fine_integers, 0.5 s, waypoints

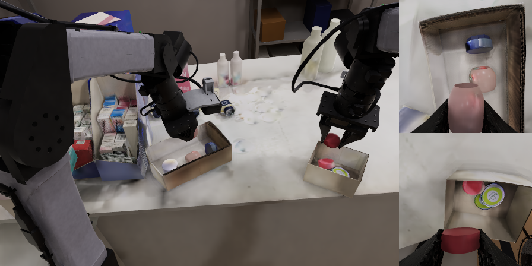R 351 -166 114, 4 10 -99, -28 -95 -11, 34. L 362 152 99, 22 -13 -97, -86 -50 -13, 28. Camera -89 0 549, 70 19 -69, 17 -98 -9
35066,-16594,11440,-30065,4310,-404,3351,36156,15205,9921,26900,-15701,3972,2807

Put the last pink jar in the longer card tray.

34077,-17396,10600,-30863,5847,79,2172,35598,17764,10549,28430,-13893,2464,1576
